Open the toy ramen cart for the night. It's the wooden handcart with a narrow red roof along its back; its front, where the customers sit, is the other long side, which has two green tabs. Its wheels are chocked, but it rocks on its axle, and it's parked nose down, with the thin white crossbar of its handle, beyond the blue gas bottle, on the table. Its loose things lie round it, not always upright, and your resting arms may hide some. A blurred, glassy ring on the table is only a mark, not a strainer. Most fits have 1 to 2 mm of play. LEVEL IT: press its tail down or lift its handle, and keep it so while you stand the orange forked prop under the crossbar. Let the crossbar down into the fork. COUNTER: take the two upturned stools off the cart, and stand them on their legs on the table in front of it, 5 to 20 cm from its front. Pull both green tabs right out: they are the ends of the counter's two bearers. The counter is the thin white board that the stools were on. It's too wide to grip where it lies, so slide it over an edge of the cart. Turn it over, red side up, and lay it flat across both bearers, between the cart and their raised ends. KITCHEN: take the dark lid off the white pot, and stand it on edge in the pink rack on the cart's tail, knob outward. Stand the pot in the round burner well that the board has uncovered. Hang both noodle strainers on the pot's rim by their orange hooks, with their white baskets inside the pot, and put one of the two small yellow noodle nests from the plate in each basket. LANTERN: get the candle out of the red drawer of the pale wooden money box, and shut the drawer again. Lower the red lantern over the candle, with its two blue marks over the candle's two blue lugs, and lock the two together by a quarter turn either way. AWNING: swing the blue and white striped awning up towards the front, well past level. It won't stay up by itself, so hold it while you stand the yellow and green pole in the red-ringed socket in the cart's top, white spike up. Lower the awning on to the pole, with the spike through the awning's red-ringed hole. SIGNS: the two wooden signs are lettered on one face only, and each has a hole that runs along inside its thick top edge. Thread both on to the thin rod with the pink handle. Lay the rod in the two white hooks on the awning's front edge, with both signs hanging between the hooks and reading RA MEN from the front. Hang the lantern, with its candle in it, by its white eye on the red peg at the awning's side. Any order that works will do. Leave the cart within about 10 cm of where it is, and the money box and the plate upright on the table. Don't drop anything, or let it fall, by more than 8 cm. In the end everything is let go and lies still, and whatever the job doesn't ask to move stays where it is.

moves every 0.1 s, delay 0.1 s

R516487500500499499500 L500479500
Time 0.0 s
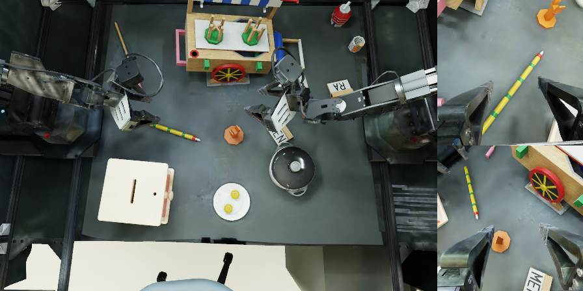C577 R520671320428560535557523579060 L457683316565575510539478410060

R533474499500498498500 L500459500
R537467498500496498500 L500452500501504502500
R535469498499496498500 L500455500502508504500
R531474497498495497500 L498457502503510507500
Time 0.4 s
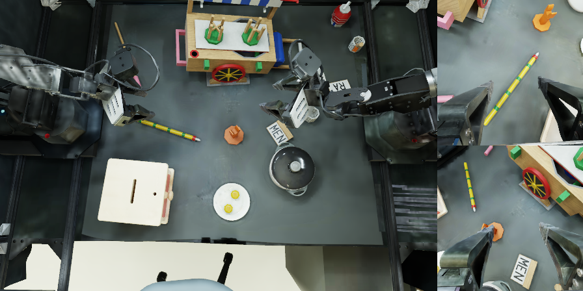C577 R531662320429562533554518582060 L455671317562578509534482408060

R528477498498495496500 L497454503504511507500
R518485499498497497500 L499465502502508505500
R517486500498497496500 L499464502502509505500
R519483499499494495500 L499460503504511506500
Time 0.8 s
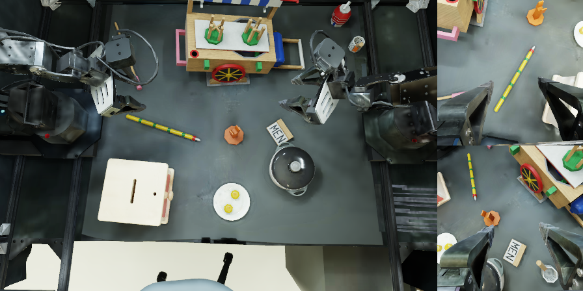C577 R540657319430566528549515586060 L453659318555583505524489404060

R514483500499496497500 L500467503503509504500
R515480500499494497500 L499466503504510505500
R519476499500491495500 L498460504505512507500
R524472499500488492500 L496453505506514509500
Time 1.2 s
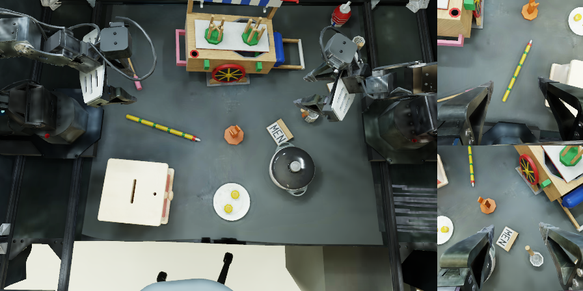C577 R548652319434571522541509591060 L451648319548588502512496401060

R526470498499487490500 L495451505505514509500
R526470498499486489500 L498466503503509505500
R523472497499486490500 L501482502501504502500
R514480498499491494500 L503492501
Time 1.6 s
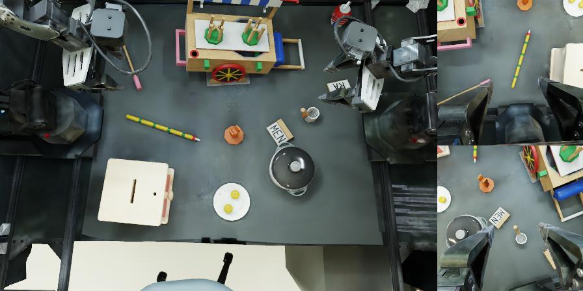C577 R558644319442581512524503597060 L449637321540592501500501400060

R511482498499492495500 L504494501
R511482498500491494500 L504494501
R510482500500491494500 L504494501
R506486500500494496500 L502496500
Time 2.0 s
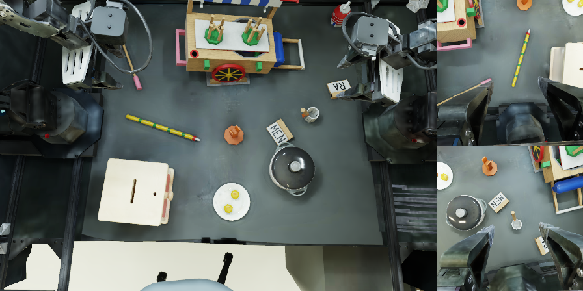C577 R563640318449586506513501599060 L450636321540591501499501400060

R504488499500495497500 L501498500
R503489499500495497500
R502489499500495498500
R503490500500495498500
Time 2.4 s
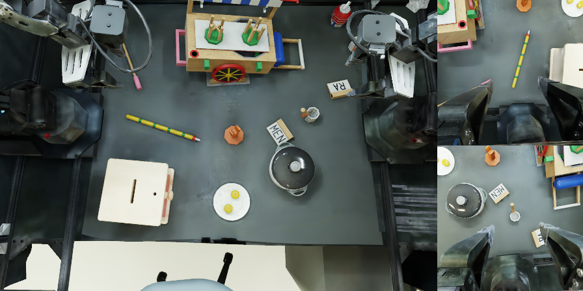C577 R566637318453588504507499600060 L450636321541591501499501400060

R502490500500495497500
R502491500500495497500
R501492500500496498500
R498493500
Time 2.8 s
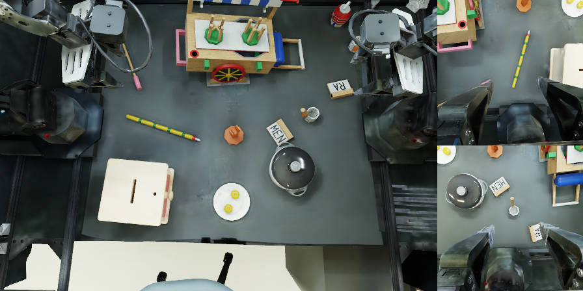C577 R568636318458591502500498600060 L450636321541591501499501400060

R496495500
R495495500
R496496500
R495496500
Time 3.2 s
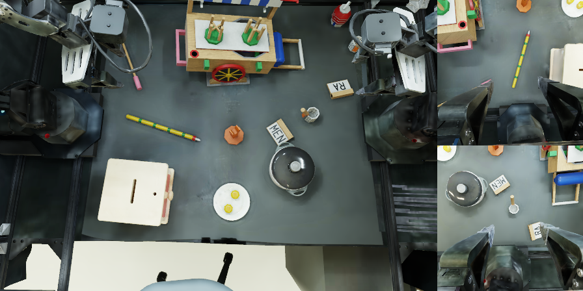C577 R568635318458591501500498600060 L450635321541591501499501400060

R497497500
R498498501
hold
hold
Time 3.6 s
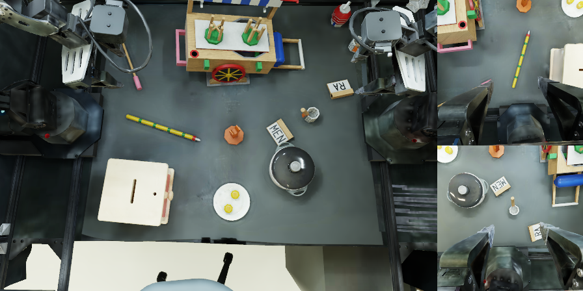C577 R567634318457590501500499600060 L450635321541591501499501400060

hold
hold
R498508500500500494480
R497517499500501488480
R497524499500500483489
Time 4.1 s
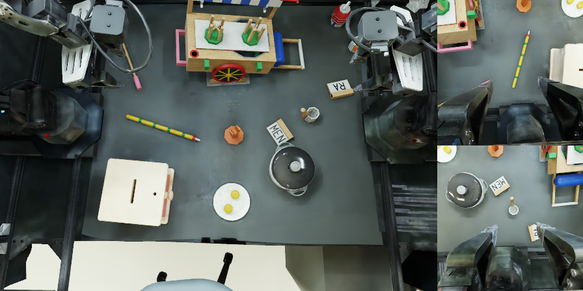C577 R567637319462593501501499600042 L450635321541591501499501400060

R497525497500500482500
R499516498500500489500
R500514498500499490500
R499514498501499490500
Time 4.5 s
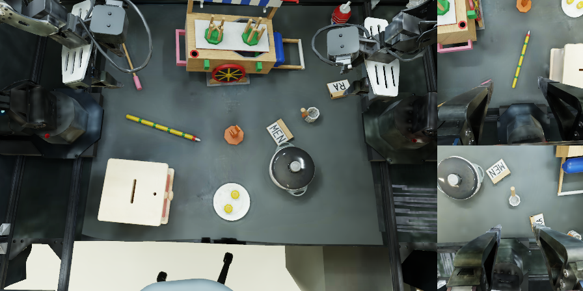C577 R565643318477597501501500600041 L450635321541591501499501400060

R499515498501500489500
R500509498501500493500
R501507498501500494500
R501506498500499494500
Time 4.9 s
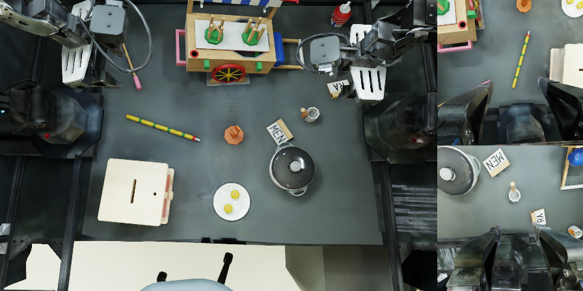C577 R564648318488599501501499600041 L450635321541591501499501400060

R501507498500499494500
R501507498500499494500
R500507499501500494500
R500506498501500494500
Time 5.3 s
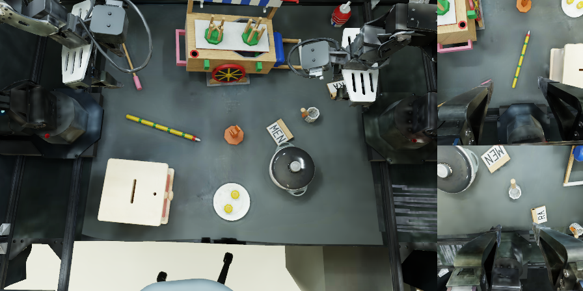C577 R564651318496600501501499600041 L450635321541591501499501400060

R501504498501499496500
R502500498
R503499498
R502499498
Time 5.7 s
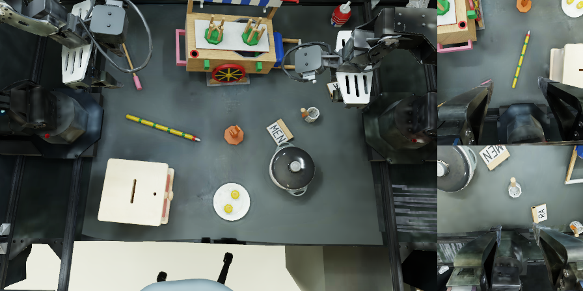C577 R564653318499600501501499600041 L450635321541591501499501400060

R502499498
R502499499
R502499499
hold
hold
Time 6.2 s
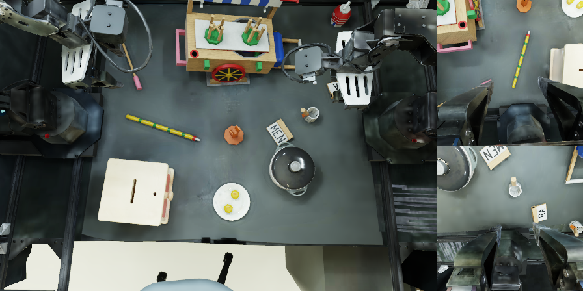C577 R564652318500600501500499600041 L450635321541591501499501400060

hold
hold
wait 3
R488510498498496505500
R476519497496492511500
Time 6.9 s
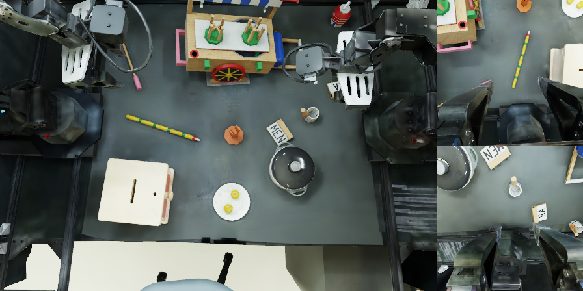C577 R563652318497600501499499600041 L450635321541591501499501400060

R480519497496493509500
R478522498496493509500
R473525498495491511500
R479521499496493508500
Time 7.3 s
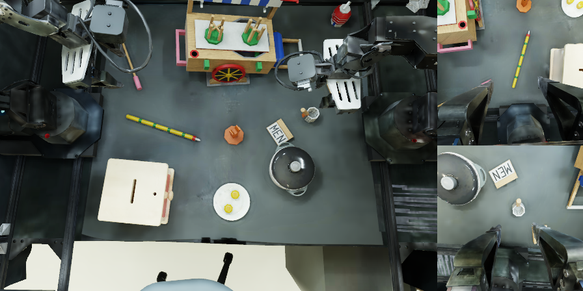C577 R554659316483598495486503599041 L450635321541591501499501400060

R477521498496493509500
R474525498495492511500
R479521499496494509500
R478522499496494509500
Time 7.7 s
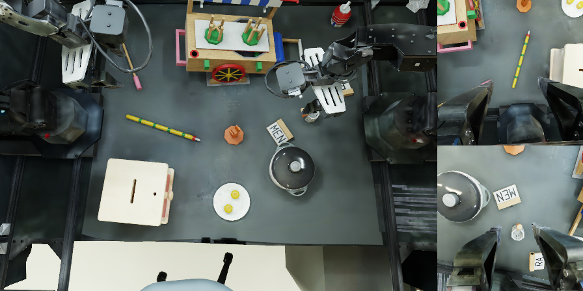C577 R546666315472595489475504597041 L450635321541591501499501400060

R474525497495492511500
R480521499496494508500
R479521499495495509500
R474525497494492511500
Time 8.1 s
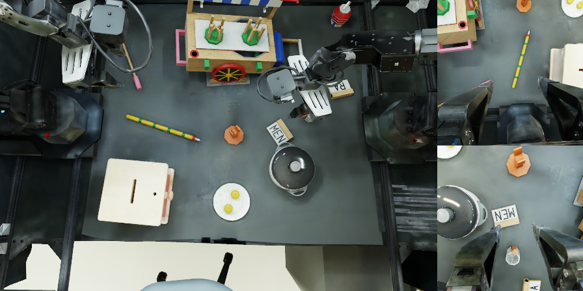C577 R538672313462591481464504593041 L450635321541591501499501400060

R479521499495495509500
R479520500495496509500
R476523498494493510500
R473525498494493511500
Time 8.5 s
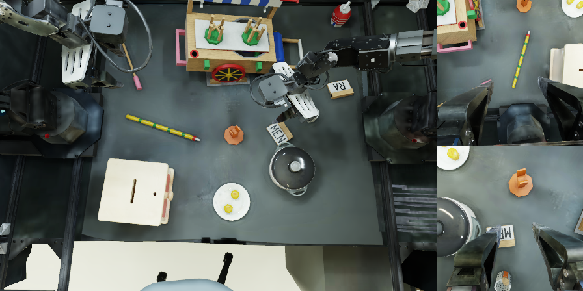C577 R529679312453583471452503587041 L450635321541591501499501400060

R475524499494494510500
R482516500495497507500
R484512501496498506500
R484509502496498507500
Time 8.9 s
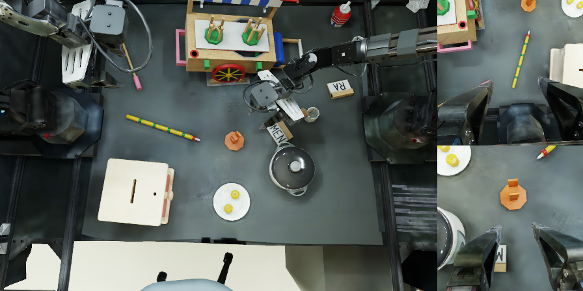C577 R522686311448577463444502583041 L450635321541591501499501400060

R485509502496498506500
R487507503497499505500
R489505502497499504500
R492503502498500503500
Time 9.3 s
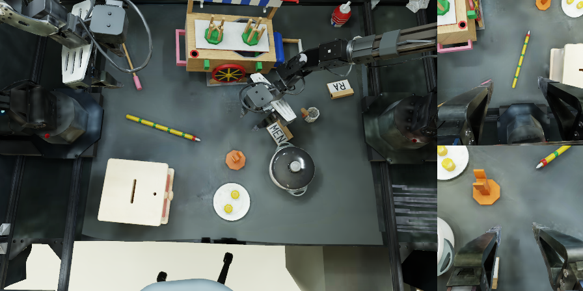C577 R519689310445573460441500581041 L450635321541591501499501400060

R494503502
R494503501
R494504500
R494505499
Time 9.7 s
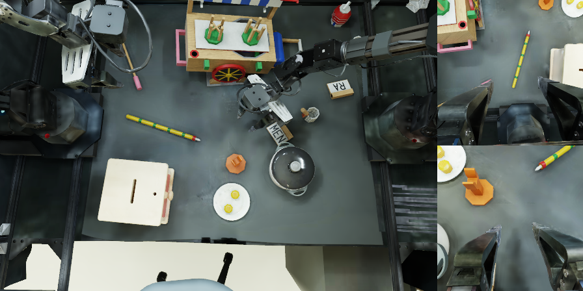C577 R516691311444572459441500581041 L450635321541591501499501400060

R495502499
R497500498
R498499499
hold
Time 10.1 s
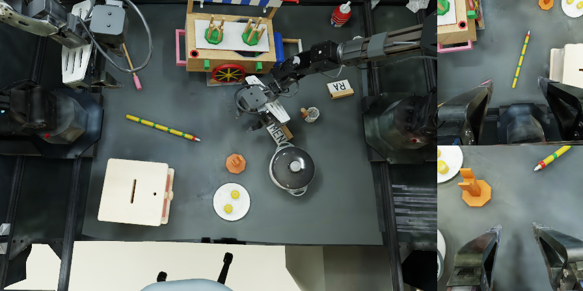C577 R516692310444572459441500581041 L450635321541591501499501400060

hold
hold
R502495485499501501500
R504490472
R507487462499502501500
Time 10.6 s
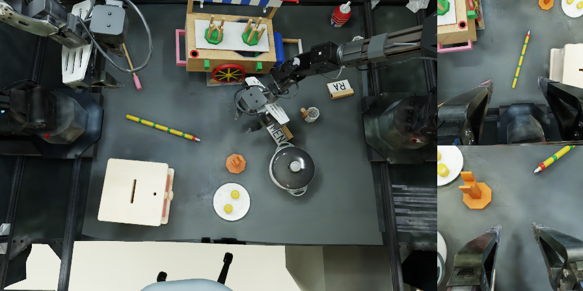C577 R515692306443571459442500582041 L450635321541591501499501400060

R507486463
R507488470500503501500
R507491477
R506492482
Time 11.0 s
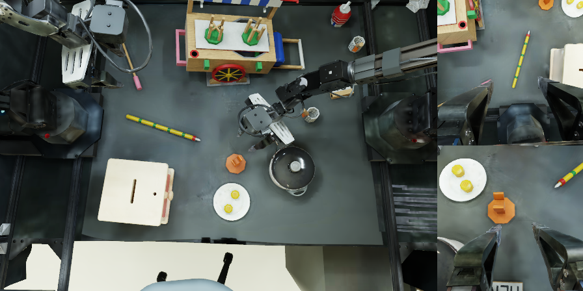C577 R517688295441571460443499582041 L450635321541591501499501400060

R505493486
R505494489499502500500
R505495492
R502499495
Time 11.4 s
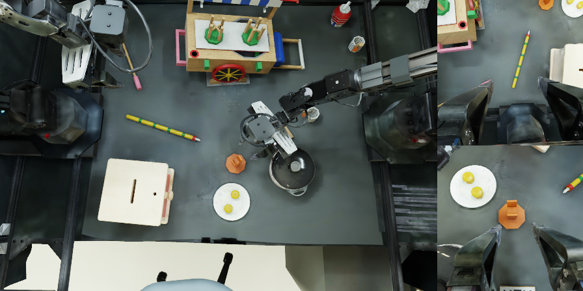C577 R518686290441570461444500583041 L450635321541591501499501400060

R499502497
R498505498
R498508498
R498506498
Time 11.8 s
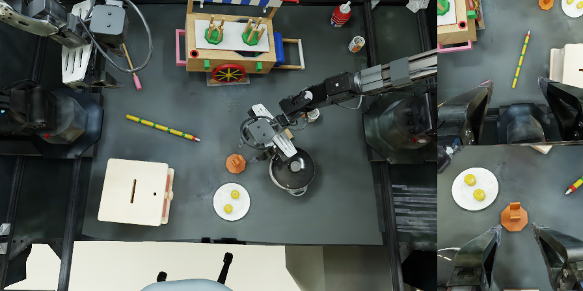C577 R517687289440570461445500584041 L450635321541591501499501400060

R498502499
hold
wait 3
R495506497
R491510494
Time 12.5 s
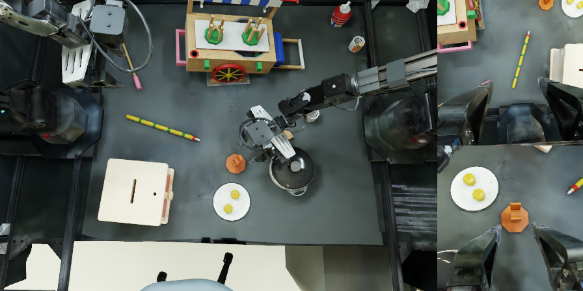C577 R516688288440570461445500584041 L450635321541591501499501400060

R491510493
R492509493
R492508495
R494508496
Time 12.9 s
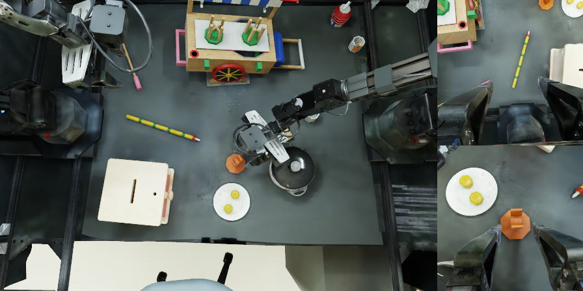C577 R513692286441570461445500584041 L450635321541591501499501400060

R495506496
R495506496
R495505496
R495505496
